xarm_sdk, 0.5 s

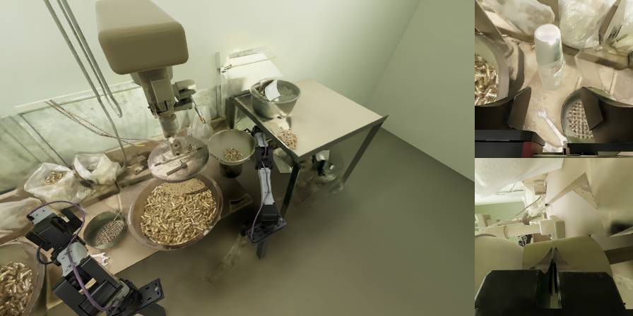R 538 -405 97, 49 85 -20, -9 -18 -98, 0. L 354 498 200, 86 42 -29, 44 -90 0, 87. Camera -324 30 999, 61 -34 -72, -48 -88 0
right.set_servo_cartesian([538.5, -405.4, 97.0, -101.7, -0.9, -29.9])
right.set_gripper_position(0)
left.set_servo_cartesian([354.1, 498.1, 200.1, -179.8, -72.9, 26.0])
left.set_gripper_position(850)

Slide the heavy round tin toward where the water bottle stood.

right.set_servo_cartesian([528.4, -386.7, 100.6, -99.5, 4.7, -27.7])
left.set_servo_cartesian([354.2, 498.4, 199.8, -179.3, -72.8, 25.6])
